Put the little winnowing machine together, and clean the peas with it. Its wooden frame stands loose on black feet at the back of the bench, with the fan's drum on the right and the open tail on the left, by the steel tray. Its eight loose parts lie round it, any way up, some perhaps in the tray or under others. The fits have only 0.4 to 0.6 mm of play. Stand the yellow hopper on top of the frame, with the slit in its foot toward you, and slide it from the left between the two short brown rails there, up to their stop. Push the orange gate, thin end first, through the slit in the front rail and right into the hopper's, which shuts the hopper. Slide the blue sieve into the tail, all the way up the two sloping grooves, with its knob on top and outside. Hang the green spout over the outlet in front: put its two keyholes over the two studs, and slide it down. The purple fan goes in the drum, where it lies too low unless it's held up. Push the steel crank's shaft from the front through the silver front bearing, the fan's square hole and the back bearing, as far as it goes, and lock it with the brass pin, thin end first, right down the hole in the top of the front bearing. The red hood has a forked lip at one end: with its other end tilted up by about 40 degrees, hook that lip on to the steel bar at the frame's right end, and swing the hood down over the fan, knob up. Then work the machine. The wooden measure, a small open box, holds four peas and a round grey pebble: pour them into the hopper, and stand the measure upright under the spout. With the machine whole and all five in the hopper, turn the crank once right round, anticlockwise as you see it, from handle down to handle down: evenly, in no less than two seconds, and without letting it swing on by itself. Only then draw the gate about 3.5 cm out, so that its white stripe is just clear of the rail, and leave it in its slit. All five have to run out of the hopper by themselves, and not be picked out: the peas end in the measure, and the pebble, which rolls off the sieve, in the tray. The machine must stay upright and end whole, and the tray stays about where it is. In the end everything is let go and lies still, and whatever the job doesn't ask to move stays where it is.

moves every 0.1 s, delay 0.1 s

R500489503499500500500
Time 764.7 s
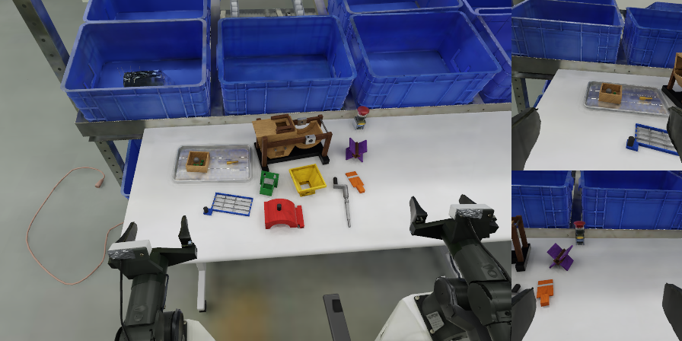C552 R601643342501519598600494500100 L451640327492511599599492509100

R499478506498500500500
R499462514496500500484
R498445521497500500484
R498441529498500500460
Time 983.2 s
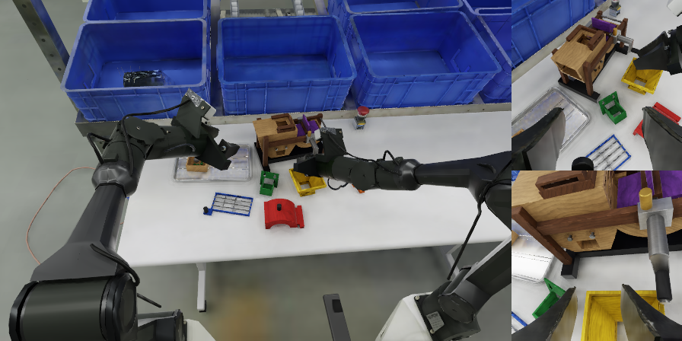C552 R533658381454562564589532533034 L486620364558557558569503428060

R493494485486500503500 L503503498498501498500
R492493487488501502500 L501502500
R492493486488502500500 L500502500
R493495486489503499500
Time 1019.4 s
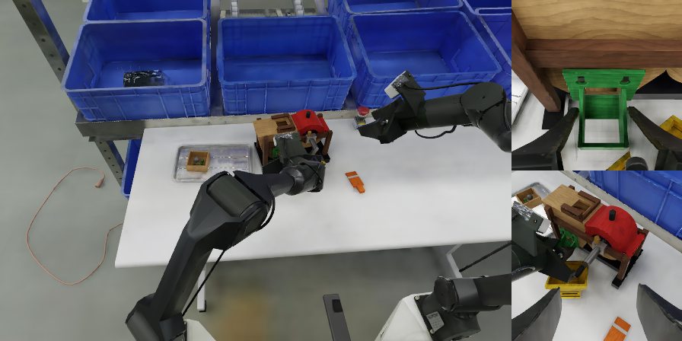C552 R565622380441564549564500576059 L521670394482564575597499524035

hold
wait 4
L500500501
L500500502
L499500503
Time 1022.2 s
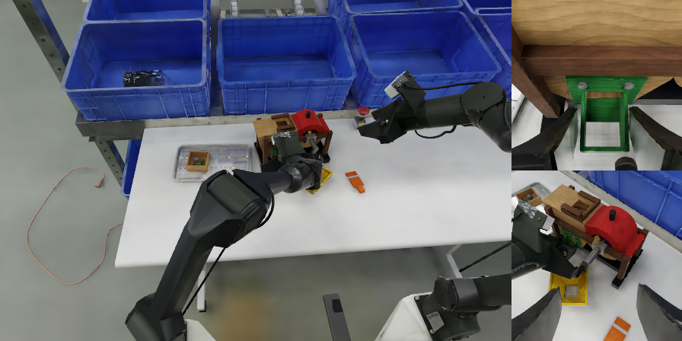C552 R565622380441564549564500576059 L520671396482564575597498525039

L500501500
L500501500
L500502500
hold
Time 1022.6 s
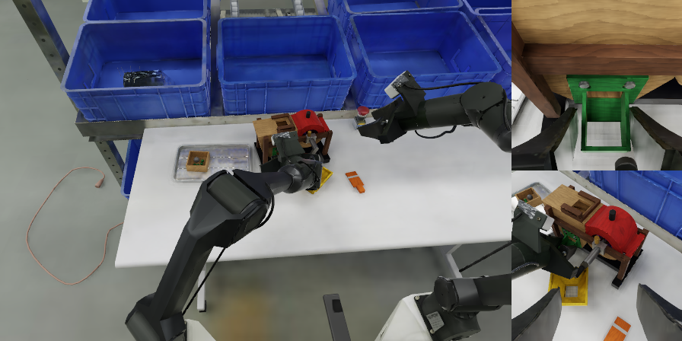C552 R565622380441564549564500576059 L520671396482564575597498525039

hold
hold
hold
L500501500500500501510
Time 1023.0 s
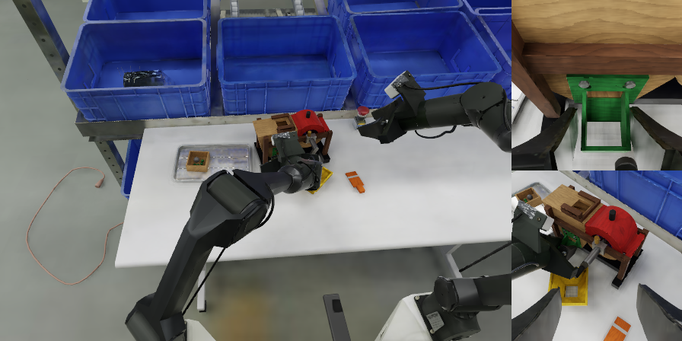C552 R565622380441564549564500576059 L520671396482564575597498525039

L500501500500500501510
L500501500500500501506
hold
hold
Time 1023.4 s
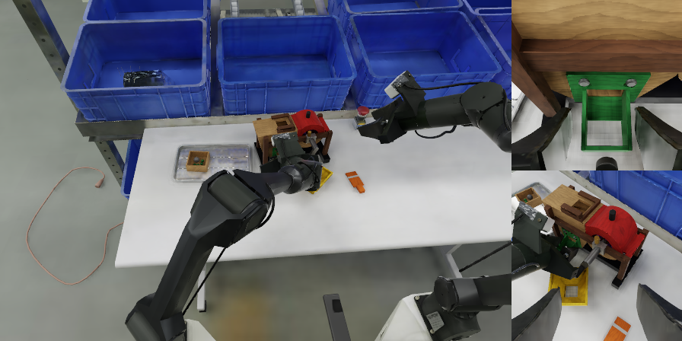C552 R565622380441564549564500576059 L520672395482564575597499524049

hold
R498503501501504495500 L502491492500500500500
R495505502502508490500 L503483483500500499500
R496499508511515486500 L504480475497502501500
R498489514521520485500 L503481471494503502500
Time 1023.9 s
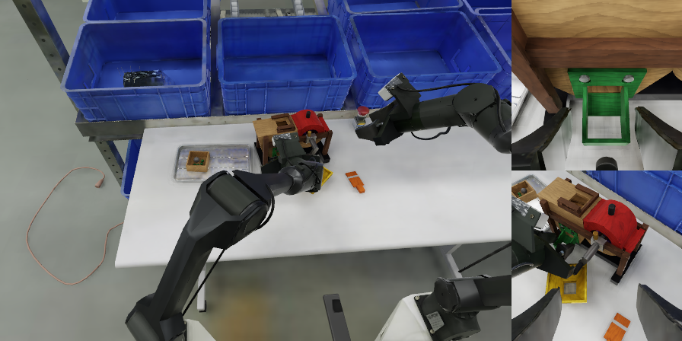C552 R563624380447568551567497574059 L520670393482564575597499524049

R489475515532517493509 L499483469486511505505
R478464514539511501509 L495484468478518507505
R466465503537499508518 L490474472478524505510
R456468493534489513514 L488464476480527500507
